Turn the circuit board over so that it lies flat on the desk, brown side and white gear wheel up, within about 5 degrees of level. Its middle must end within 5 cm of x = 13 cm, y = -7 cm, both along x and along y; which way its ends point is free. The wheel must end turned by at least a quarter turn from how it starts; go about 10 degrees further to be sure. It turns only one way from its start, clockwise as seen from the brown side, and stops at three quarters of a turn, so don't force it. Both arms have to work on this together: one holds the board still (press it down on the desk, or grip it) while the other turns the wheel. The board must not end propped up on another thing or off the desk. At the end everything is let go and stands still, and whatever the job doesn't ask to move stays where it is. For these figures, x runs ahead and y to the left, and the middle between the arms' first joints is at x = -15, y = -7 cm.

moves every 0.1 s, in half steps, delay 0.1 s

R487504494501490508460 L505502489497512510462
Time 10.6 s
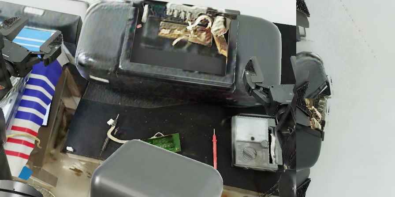C570 R579691350498528596600501502083e575720231 L443695373540530587591498459083e424716253

R474506487500480514460 L511502478493526519462
R473514478498478516460 L512506468491530525466
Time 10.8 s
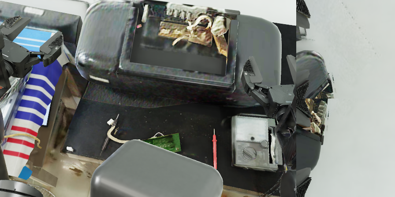C570 R575691349489527596599506510068e576720230 L445695371545534582587503451067e419714254

R468516474500478516461e520494455 L511506462491530525478
R459522469500480516478e521492436 L518508453491530525494
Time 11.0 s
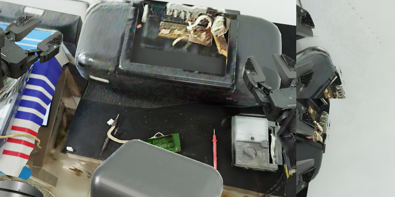C570 R570692347478525594597512520040e577719225 L446696367551541576581509441046e411710254

R461530465498480516488 L519506451491530525500
R452530462496478517495 L521506447491532525500
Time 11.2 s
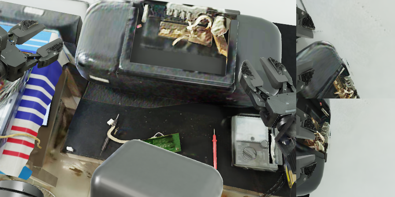C570 R565694344469523592595518527030e578719219 L448696362555548569573513433046e404705253

R454532460496478517500 L519506447491530525500
R452530460498478516500e532474423 L521508447491530525500
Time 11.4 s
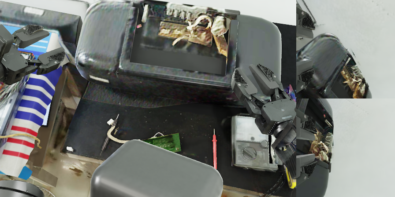C570 R560696340460521589591523535029e579717213 L450697357557555561564517425046e398700253

R454534458498478516500e540468422 L523508446491532525500
R460540459498478516500 L521506449491532525500
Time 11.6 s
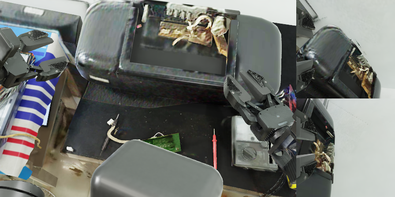C570 R556698336452519586587528542029e581715206 L453697352558562553553520418046e392694254

R456538460499476518500 L519506449492530527500
R460536463496476517500e523476462 L518506453491530525500
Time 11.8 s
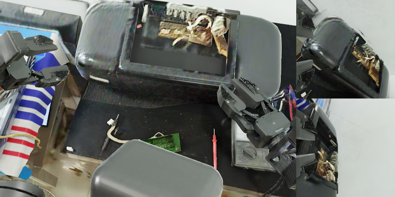C570 R552701333446516583582532548029e583713202 L454698348558567547545522413046e389689255

R463534465496476517500e528478470 L518506453491532525500
R467532466498482512500 L516506457495524519500e471444512
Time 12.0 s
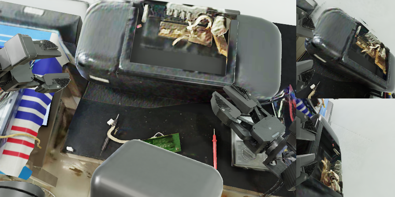C570 R547704328436512576574538556029e585711198 L456698342556574536530522407046e384682257

R472530472497490508500 L517506459496516513500e482464504
R476522475499492506500 L515504464497510508500
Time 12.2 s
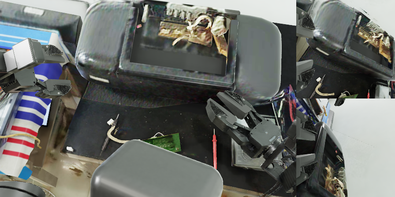C570 R544707325433510573570540559029e585709196 L458699338554577532524522405046e382678258

R481518480499494506500 L512502472497508506500
R486516484e510488484 L509502477499506504500
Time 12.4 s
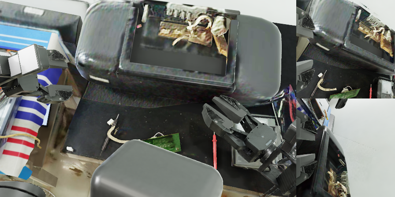C570 R543708324431509572568541560029e585709195 L459699336554579531521522405046e382677258

R486512488500496502500e514488486 L507502481499506504500
R488512488 L506502483499504504500
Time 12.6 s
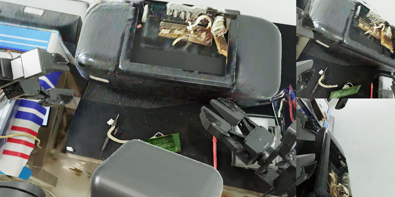C570 R541709322430508571567542561029e586708193 L460699333553580529519522404046e381676258

R490510489498496502500 L506502485499504504500
R490510489 L508502485498506502500
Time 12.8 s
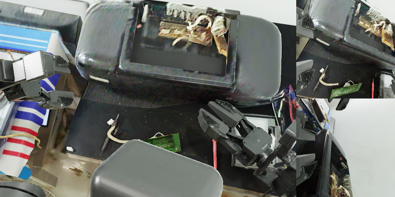C570 R540710321429508570566542562029e586707192 L460699332552581528517522404046e381675259

R488510490499496504500 L508502485498506502500
R491508491 L505500489
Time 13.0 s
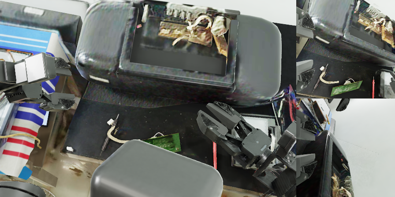C570 R539710320428507569565543563029e586707192 L461699331552581527516522404046e381675259

R497506496 L503500494e494486501
Le496488501
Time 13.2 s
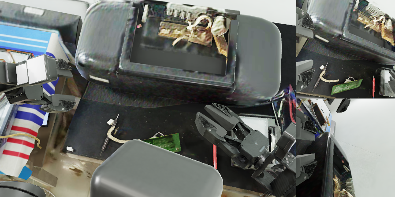C570 R539711320428507569564544563029e586707192 L462699330552581526515521403046e381674259

hold
hold
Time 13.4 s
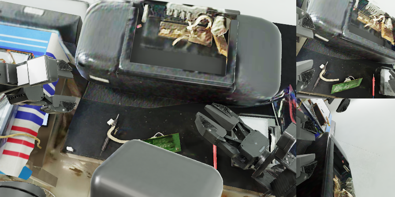C570 R539711320428507569564544563029e586707192 L462699330552581526514521403046e380673259

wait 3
R498502500502498500500e500502502
R490506501504492497500e502506512
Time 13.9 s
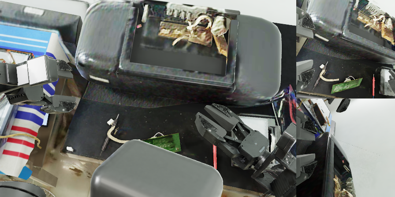C570 R538711320427507568564544564029e586707192 L462699330552581526514521403046e380673259

R480512501505484495500e506514527
R470516502507476493500e508520543
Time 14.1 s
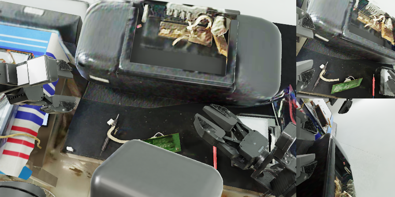C570 R536713319424507564561541568029e586708194 L462699330552581526515521403046e380673259

R464526499507468491500e512522555
R461534495507462489500e513524567
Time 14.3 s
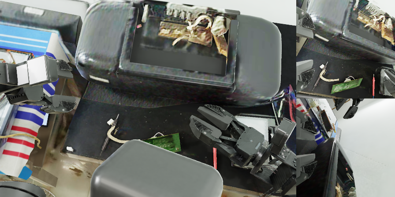C570 R533715319417508556554538575029e587710199 L462699330552581526514521403046e380673259

R465540493506458485500e517522574
R468546488504454483500e517518578
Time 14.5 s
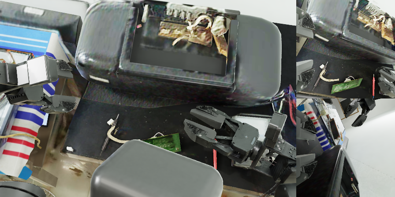C570 R529720317410511543544533583029e589712206 L462699330552581526514521403046e380673259

R476548485501454482500e518514582
R488550484499454482500e515510581
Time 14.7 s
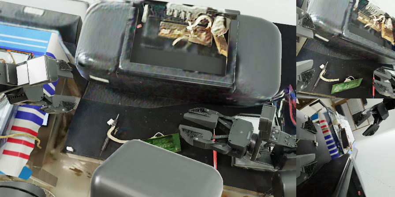C570 R526725315405517527531530590029e590714214 L462699330552581526514521403046e380673259

R499548482495456480500e515504579
R508542485493460481500e514500573
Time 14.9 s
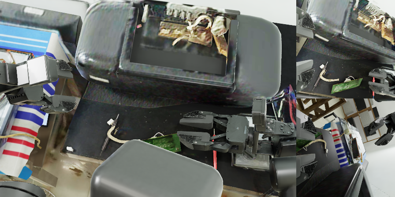C570 R526731312404524511518530594029e591714221 L462699330552581526514521403046e380673259

R514534488493466481500e513496565
R519528489494474483500e511494553
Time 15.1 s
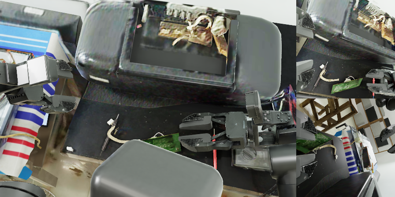C570 R527735310405531497508532594029e593714227 L462699330552581526514521403046e380673259

R517518494494480487500e510494539
R512510498497488492500e506496525
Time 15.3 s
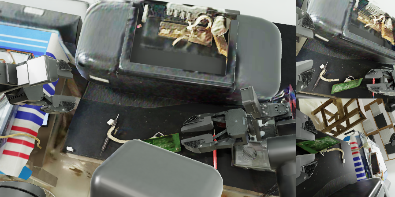C570 R529737309407536489502534594029e593714231 L462699330552581526514521403046e380673259

R505502503e504498512
hold
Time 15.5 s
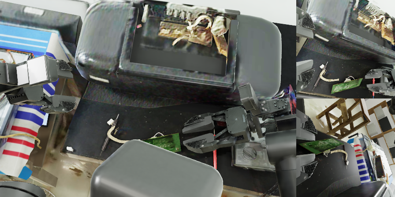C570 R529737309408536488501534594029e594714233 L462699330552581526514521403046e380673259

hold
hold
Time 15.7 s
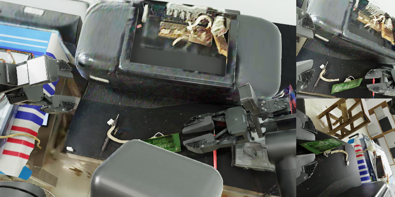C570 R530737310408537488501534594029e594714233 L462699330552581526514521403046e380673259

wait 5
R496510503500500500507
R495522505500500500507
R486526504500500500506e517492506
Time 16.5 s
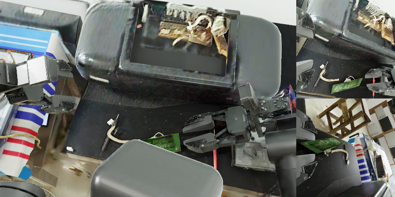C570 R529739310408537488501534594032e594713234 L462699330552581526514521403046e380673259

R482524503e521488505
R475520495 L502500500505514503500
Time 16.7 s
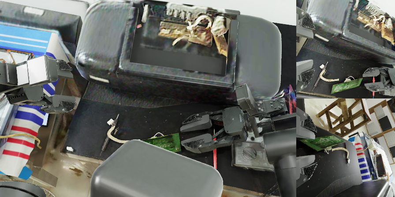C570 R528741311408537488502534594035e595713234 L462699330552581526514521403046e380673258

R462514491 L504500499509530505500
R462510489 L504504497511536507500
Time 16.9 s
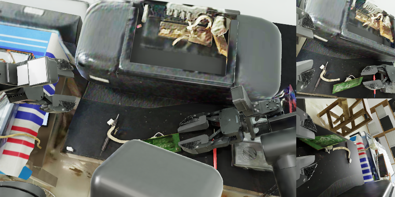C570 R524743310408537488502534594035e595713234 L462699330553581523504525403046e380672257

R470508488e504498497 L504506497511536507500
R481506493e510494499 L507506495509536507500
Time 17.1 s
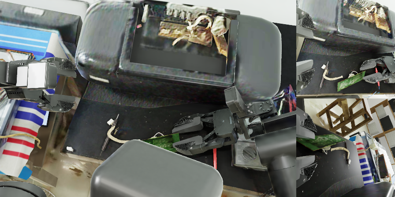C570 R521744309408537488502534594035e595713234 L463699330554582520490530405046e379671256

R491506493 L508506497509534507500
R500492484500500500466 L510506497511536505500
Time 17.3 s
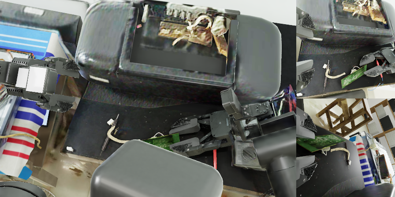C570 R520744309408537488501534594035e596713233 L464699330554582516477533408046e379670256

R508482473500500500466 L510506497511536505500
R507486477500500500474 L508506497509536507500e494472517
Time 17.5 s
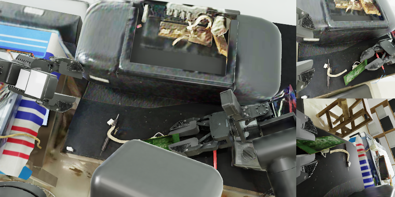C570 R520743307408537488501534594019e596712233 L465699329555582513468536412046e379669257

R505496489500502500491 L510504497509536507500
R507484495499500508500 L510502499511536507500
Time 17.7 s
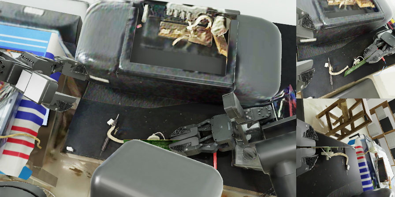C570 R521741305408537488501534594003e597712230 L466700329554584508453538420046e378665259

R512470496499500518500e511494492 L510502499511536505500
R508470503504516516500e507496463 L510500501511536505500
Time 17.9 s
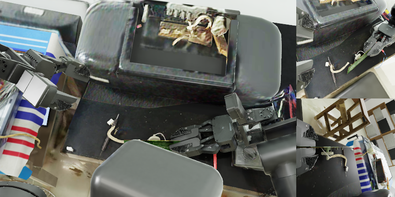C570 R521738305405530487498534594003e598712229 L467700328553584504442540429046e377661262

R505484505507530507498 L510502501511536507500
R498480498509532507498 L510502499511536507500
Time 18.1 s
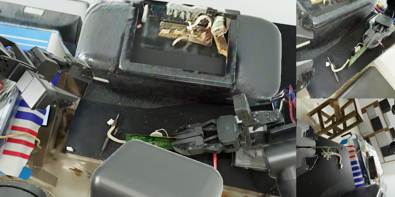C570 R522737306404528498508531595003e597712224 L468700329552585501433542439046e377655266

R498478500509532507498 L508502499511536507500
R501480504509534507498 L508502499511536507500
